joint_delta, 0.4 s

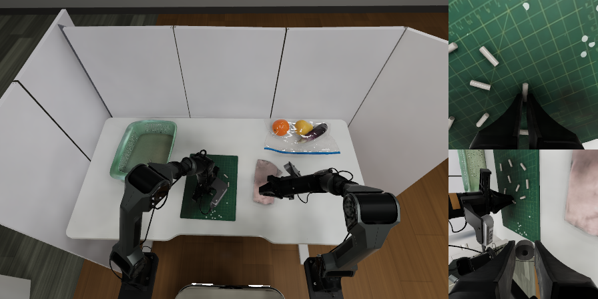R joints 1 96 -37 73 55 -47, 256 -119 120, 9 80 -60, -8 -59 -80, 21. L joints -32 119 -68 1 44 85, 296 97 16, -1 0 -100, -86 51 1, 4. Camera -131 -2 993, 54 3 -84, 3 -100 -2

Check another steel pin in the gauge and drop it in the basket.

R500500500500500500479 L499447495349507631496
